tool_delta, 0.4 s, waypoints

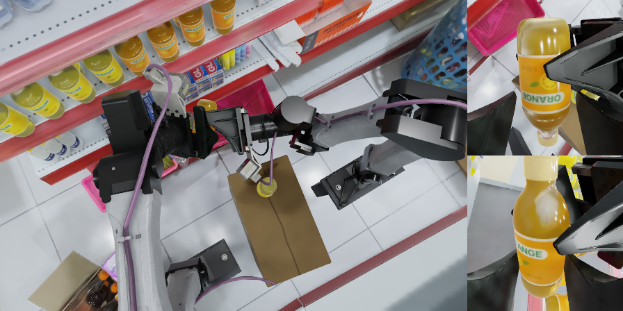R -63 583 208, -98 -9 -18, 14 -95 -28, 45. L -70 588 176, 49 65 58, 87 -40 -29, 64. Camera 1229, 0 98 21, 100 0 0

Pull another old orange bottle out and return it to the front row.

R497501496500495505455 L540494448516517509501
